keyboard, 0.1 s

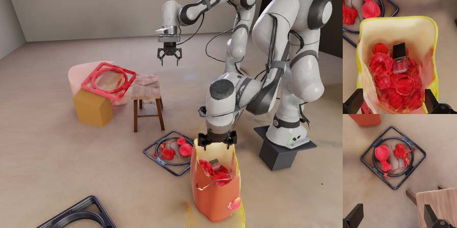R -10 423 1215, -1 97 -26, -100 0 3, 88. L 186 575 637, 13 94 33, 99 -12 -5, 88. Camera 935, 0 54 84, 100 0 0

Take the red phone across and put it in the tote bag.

L> f1 x1
